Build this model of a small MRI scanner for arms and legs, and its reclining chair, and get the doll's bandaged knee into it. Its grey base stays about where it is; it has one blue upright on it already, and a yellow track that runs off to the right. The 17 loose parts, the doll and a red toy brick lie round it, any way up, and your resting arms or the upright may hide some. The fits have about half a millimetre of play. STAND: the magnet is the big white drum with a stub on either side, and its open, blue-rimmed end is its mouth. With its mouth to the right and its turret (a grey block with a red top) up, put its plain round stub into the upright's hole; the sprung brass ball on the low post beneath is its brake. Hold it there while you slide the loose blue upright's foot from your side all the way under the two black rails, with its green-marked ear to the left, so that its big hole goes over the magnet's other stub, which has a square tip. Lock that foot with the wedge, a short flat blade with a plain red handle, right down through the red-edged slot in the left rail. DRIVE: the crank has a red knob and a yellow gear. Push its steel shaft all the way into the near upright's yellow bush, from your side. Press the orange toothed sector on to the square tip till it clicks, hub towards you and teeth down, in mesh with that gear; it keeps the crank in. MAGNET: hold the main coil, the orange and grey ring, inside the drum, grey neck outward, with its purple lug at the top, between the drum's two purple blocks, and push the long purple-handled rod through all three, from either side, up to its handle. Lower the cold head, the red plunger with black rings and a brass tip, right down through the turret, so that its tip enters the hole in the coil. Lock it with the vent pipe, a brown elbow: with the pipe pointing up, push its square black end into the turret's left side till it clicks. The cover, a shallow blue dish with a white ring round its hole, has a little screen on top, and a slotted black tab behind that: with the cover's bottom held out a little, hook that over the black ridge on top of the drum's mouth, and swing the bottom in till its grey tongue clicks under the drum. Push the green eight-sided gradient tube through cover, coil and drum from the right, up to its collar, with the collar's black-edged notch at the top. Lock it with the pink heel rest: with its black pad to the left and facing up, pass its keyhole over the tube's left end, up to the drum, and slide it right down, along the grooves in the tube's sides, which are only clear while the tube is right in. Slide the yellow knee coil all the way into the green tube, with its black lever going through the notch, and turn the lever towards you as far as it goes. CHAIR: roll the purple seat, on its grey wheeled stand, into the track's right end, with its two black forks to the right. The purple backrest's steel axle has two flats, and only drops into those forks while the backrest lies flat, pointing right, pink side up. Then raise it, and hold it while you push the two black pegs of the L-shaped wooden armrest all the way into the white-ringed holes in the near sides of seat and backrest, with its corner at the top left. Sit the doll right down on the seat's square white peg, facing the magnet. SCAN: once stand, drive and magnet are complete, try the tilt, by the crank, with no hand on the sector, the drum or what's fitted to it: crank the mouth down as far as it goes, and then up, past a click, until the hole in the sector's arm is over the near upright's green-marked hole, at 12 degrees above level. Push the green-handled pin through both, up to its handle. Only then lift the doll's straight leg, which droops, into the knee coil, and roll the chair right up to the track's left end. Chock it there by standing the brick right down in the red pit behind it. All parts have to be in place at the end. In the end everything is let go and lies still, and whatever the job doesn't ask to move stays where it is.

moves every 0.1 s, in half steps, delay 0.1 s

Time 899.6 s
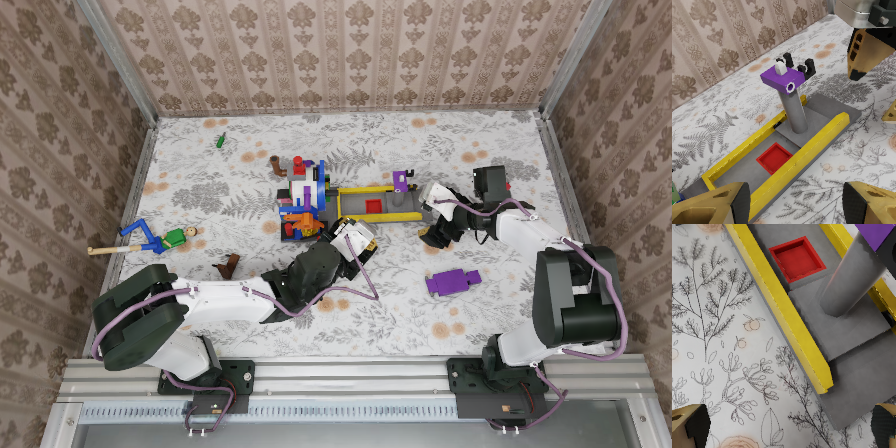C561 R546719373443572538542486590075 L507696355555529578574527438043

R542512431484464450500 L414494495490492568500
R545512428484466450500 L409500497490492568500
R546510431484466450500 L402502496489494570500
R548508432484466450500 L399504494487496569495
